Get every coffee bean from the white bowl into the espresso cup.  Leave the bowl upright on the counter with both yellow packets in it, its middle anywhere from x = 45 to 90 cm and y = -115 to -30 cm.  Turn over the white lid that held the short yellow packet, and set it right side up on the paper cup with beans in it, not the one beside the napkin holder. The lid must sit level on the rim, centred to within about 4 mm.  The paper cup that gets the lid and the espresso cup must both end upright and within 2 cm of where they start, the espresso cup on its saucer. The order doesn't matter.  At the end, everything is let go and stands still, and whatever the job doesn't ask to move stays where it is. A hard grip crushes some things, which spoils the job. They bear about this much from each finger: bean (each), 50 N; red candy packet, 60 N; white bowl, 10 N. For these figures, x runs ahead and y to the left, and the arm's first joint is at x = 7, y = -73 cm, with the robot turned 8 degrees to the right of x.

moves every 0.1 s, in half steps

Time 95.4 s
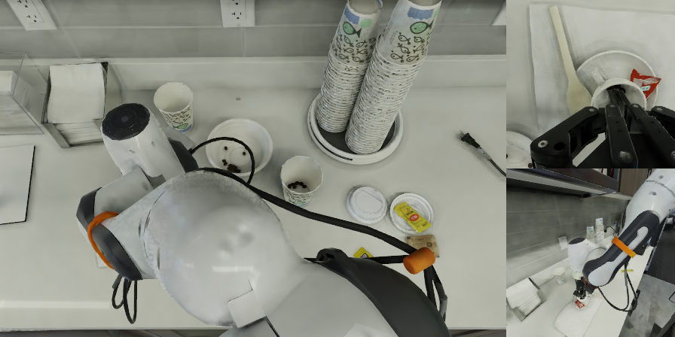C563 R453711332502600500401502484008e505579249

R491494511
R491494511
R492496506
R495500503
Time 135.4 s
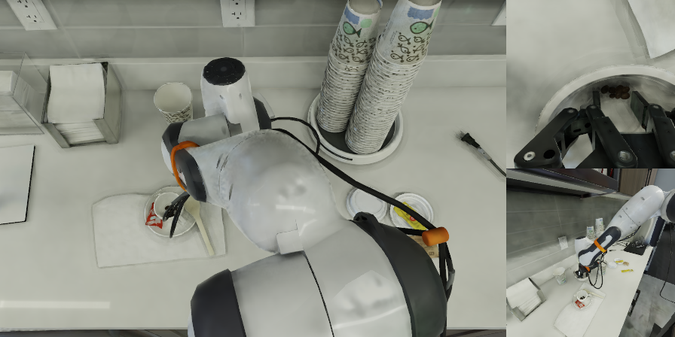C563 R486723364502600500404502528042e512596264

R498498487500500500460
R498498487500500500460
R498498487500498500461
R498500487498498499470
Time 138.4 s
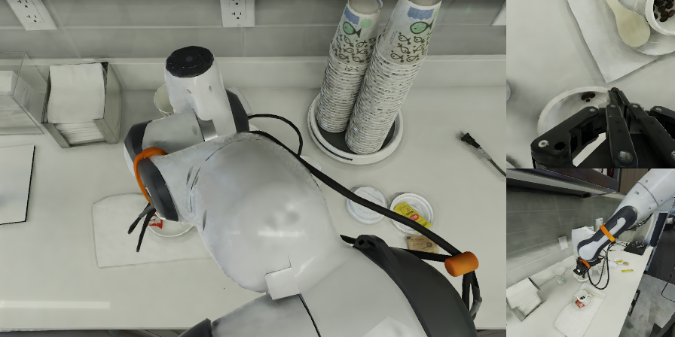C563 R474704352501600500404501528007e509581253

R443480449
R433478446
R444478461
R437476460
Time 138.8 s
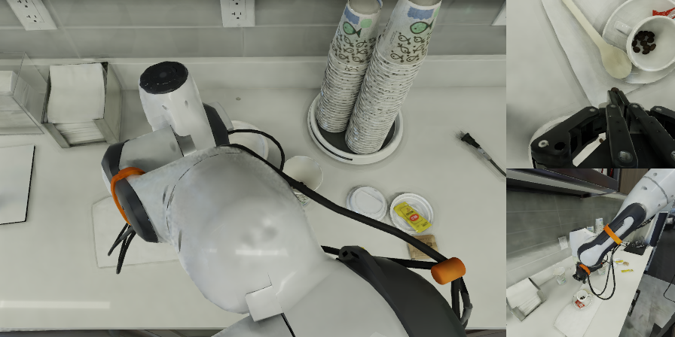C563 R466704344502600498404503528007e507579249

R434476460
R427476453
R438476465
R442486469
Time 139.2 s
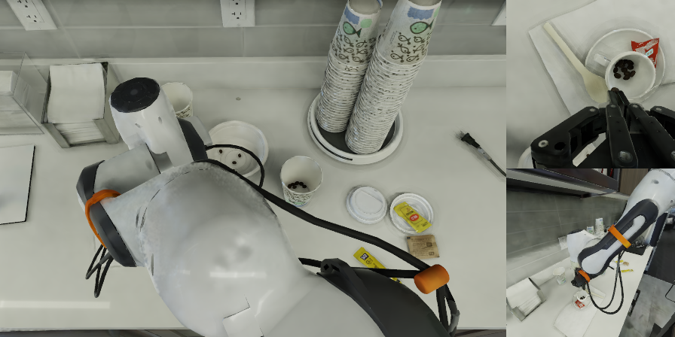C563 R457704336502600498404503528007e504577246

R450494476
R456500481
R464498490
R475502502
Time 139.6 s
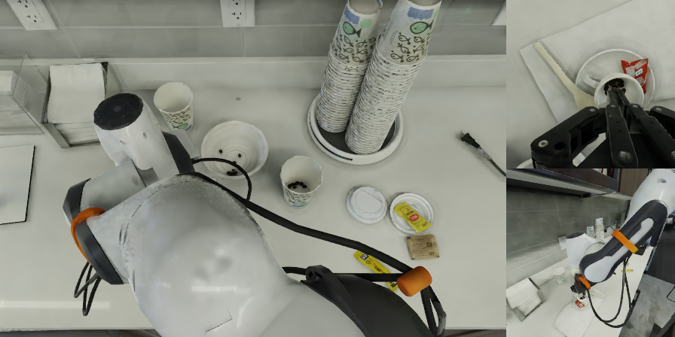C563 R453706331503600498404503528007e503576245

R482504511
R487508518
R489510519
R488512524
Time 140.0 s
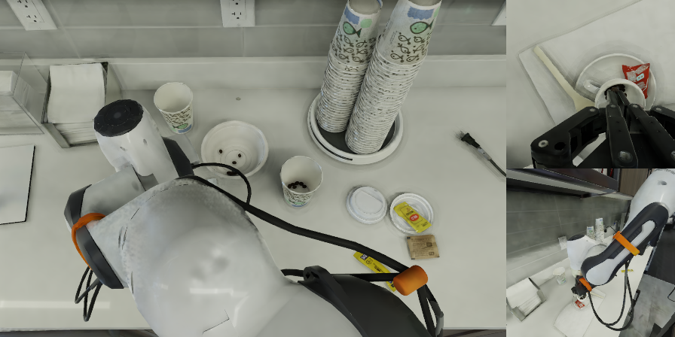C563 R453708330502600498404503528007e502576245

R489514525
R489516528
R491516529
R489512528
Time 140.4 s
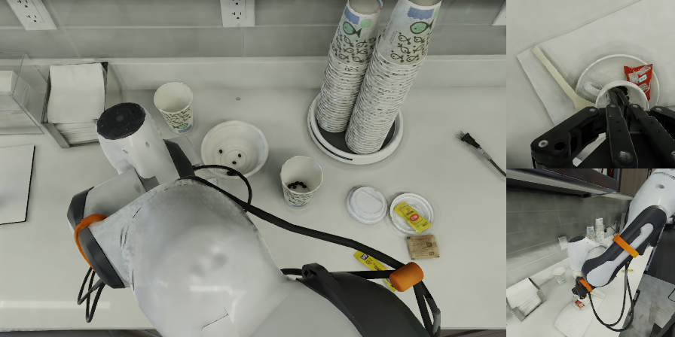C563 R453709330502600498404503528007e502577245

R489512528
R488510527
R488508527
R488502527
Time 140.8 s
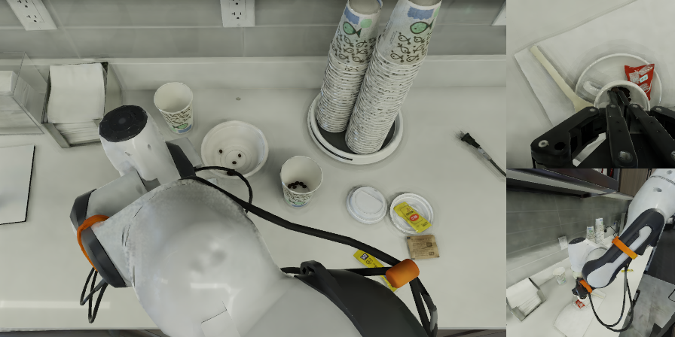C563 R453711331502600499404502528007e502578246

R488498524
R487496521
R490496515
R492498509
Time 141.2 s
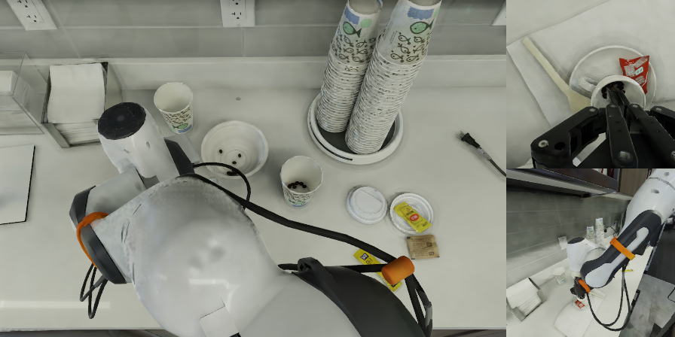C563 R452710334502600501404501528007e501579247

R497500503
hold
R501500496
R502498494
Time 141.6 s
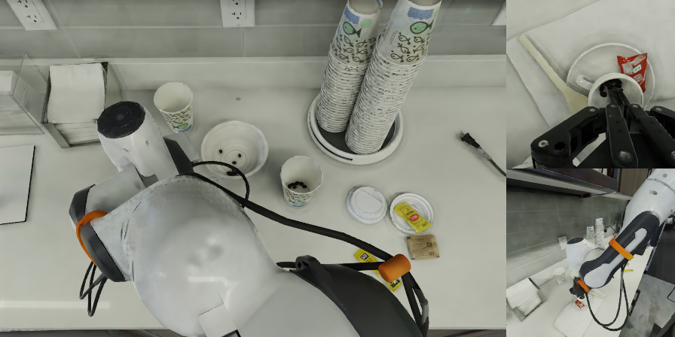C563 R451711334501600501404501528007e501579247

R502498494
R501498496
R501498496
R501498496
R502498494
R501498496
R503498497
R501496498
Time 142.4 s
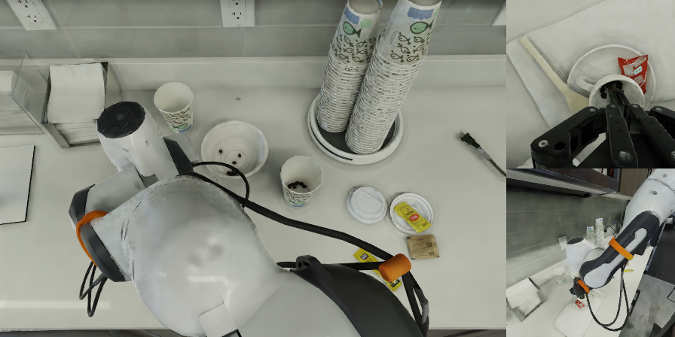C563 R452711334502600500404501528007e501579247

hold
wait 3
R501496498500500500514
R501496498500500500508
R501496498500500500508
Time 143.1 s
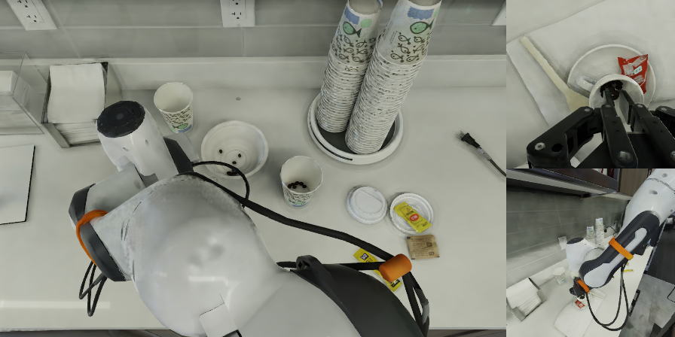C563 R452711334502600500404502528015e501579247

hold
R500472497
R500448497
R519442521
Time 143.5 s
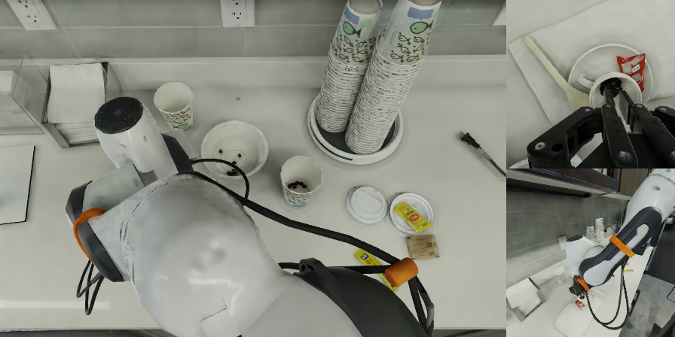C563 R452707334502600500404502528015e502578247

R537446542
R544464550
R553486561
R555504568
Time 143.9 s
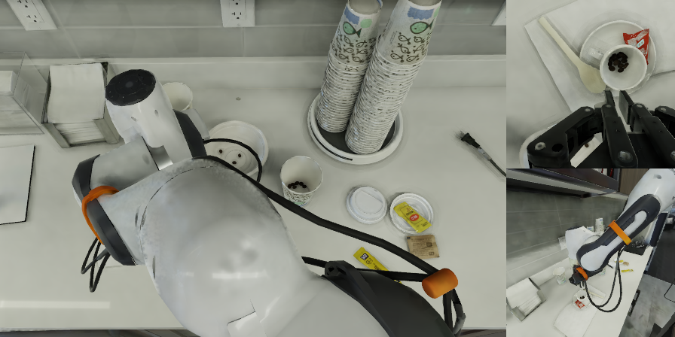C563 R459700340502600501405502530015e506576246

R557514575497494500500
R538520561497494500500
R537524568499494502500
R536526572499494502500
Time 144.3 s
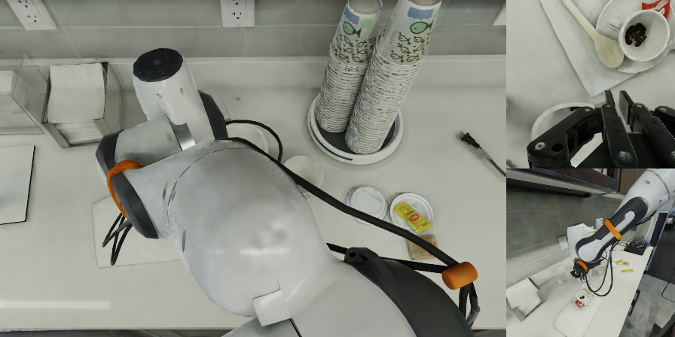C563 R467699348502600500405502530015e508579250

R543526582499494502500
R532524567499494502500
R537524571500494503500
R537524574500494503500
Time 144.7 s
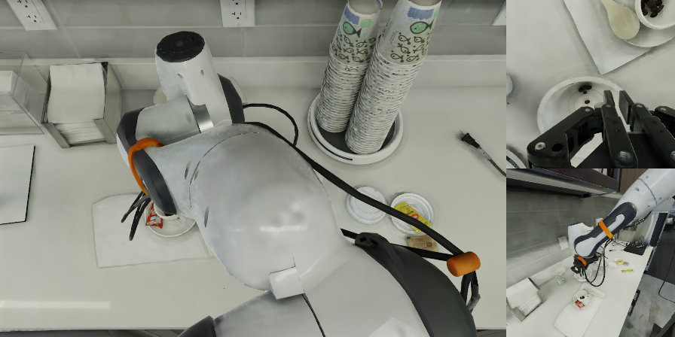C563 R474700357503600500405503530015e510583254

R543524582500494503500
R531524568499494502500
R533526570497494503500
R530526570499494504500
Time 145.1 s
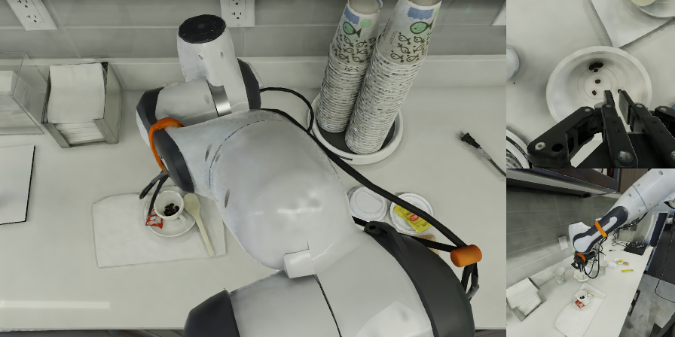C563 R482700365503600500405503530015e512587259

R528526569499494504500
R526526565499494504500
R517524554499494504500
R510524547499494504500
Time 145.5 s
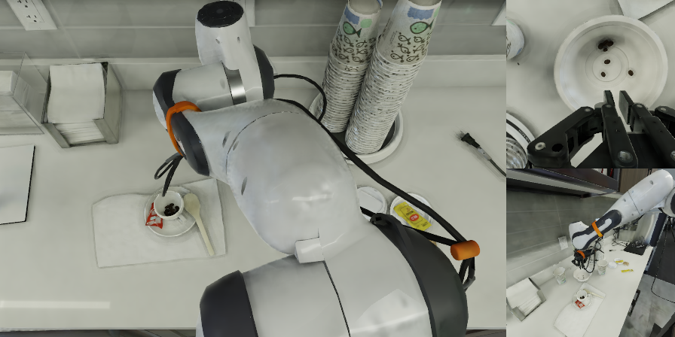C563 R488701373503600499405503530015e514592263

R503524539500494503500
R501522535500494503500
R501522533500494503500
R501522530499494504500
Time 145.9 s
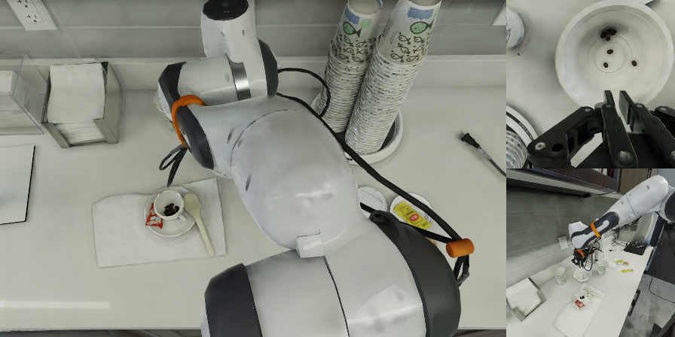C563 R490701376504600500405504530015e514596265

R501522530500494506500
R502522528500494506500
R501522527500494506500
R496522520499494504500
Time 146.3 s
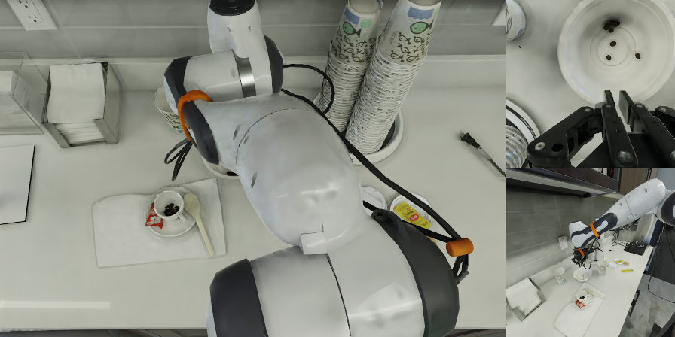C563 R492701378503600500405503530015e515598266

R491522516499494504500
R487522512500494503500
R485520511500494503500
R487520510500494503500
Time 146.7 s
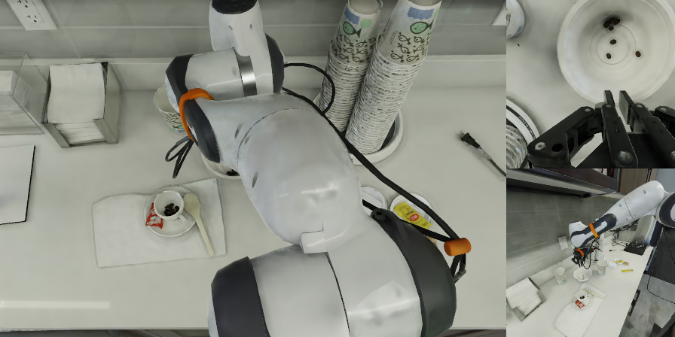C563 R492702379502600499405503530015e515599267

R489518509500494503500
R494514508
R498508506
hold
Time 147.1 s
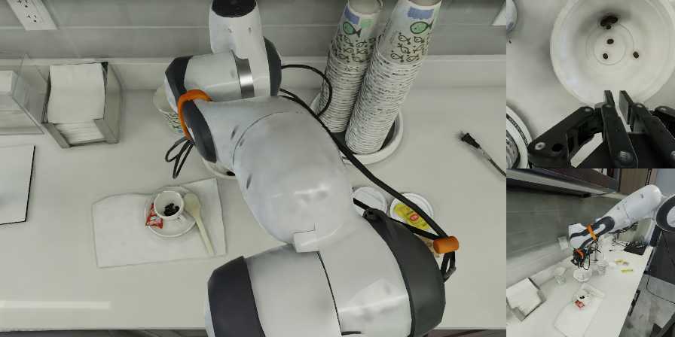C563 R490705380502600499404502528015e514602268

R502496501
R501494498
R501496498
R501498496
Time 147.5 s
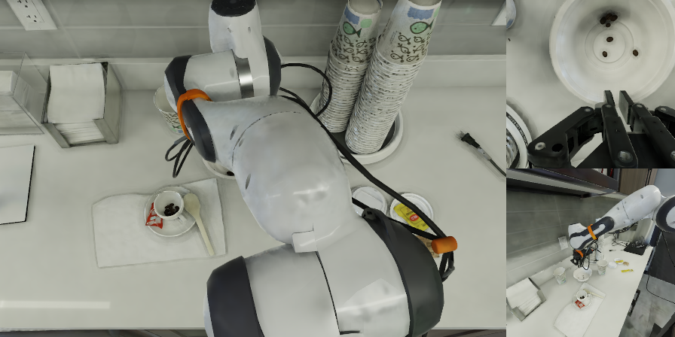C563 R490704381502600500404502528015e514602268

R501498496
R501498496
R501498496
R501498496
R501498496
R501498496
R501498496
R501498496
R501498496
R501498496
R501498496
R501498496
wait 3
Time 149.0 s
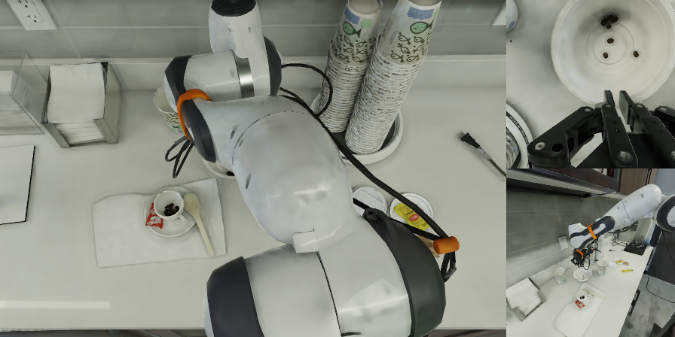C563 R491704380502600499404502528015e514601267

hold
hold
hold
hold
R494510479500498500520
